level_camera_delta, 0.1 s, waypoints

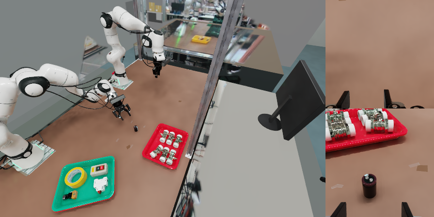R -285 866 769, 56 59 -58, -71 -3 -71, 70. L -37 661 1089, -1 100 0, -43 0 -90, 46. Camera 968, 1 70 71, 100 -2 0

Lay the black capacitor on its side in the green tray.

R518516502497498493499 L500500500499500501499
